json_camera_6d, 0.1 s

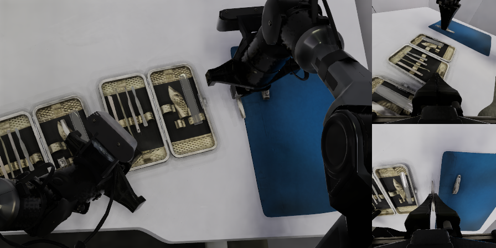R 85 -56 921, -23 35 91, 95 -14 29, 6. L -83 50 871, 46 -22 86, 70 69 -20, 0. Camera 851, 22 -33 -92
{"right": {"position": [0.085, -0.056, 0.921], "rotation": [-0.225, -0.928, 0.296, 0.947, -0.137, 0.290], "gripper": 0.006}, "left": {"position": [-0.083, 0.050, 0.871], "rotation": [0.547, -0.694, -0.469, 0.699, 0.686, -0.200], "gripper": 0.000}}

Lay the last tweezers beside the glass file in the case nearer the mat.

{"right": {"position": [0.048, -0.053, 0.903], "rotation": [-0.262, -0.927, 0.266, 0.937, -0.179, 0.299], "gripper": 0.000}, "left": {"position": [-0.087, 0.053, 0.875], "rotation": [0.553, -0.705, -0.443, 0.706, 0.679, -0.199], "gripper": 0.000}}
